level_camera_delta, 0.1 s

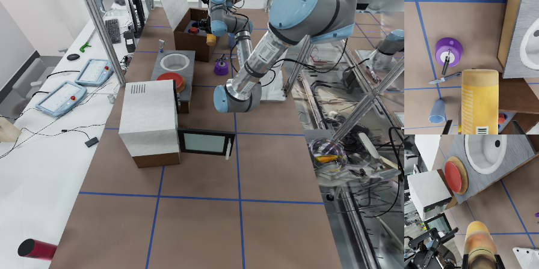R 65 642 1345, -8 55 -83, 45 76 46, 37. L 59 668 1248, -5 82 57, -100 -8 3, 76. Camera 1014, 0 82 58, 100 0 0

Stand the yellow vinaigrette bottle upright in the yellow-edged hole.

R500500500500500500463 L502475483500500500501
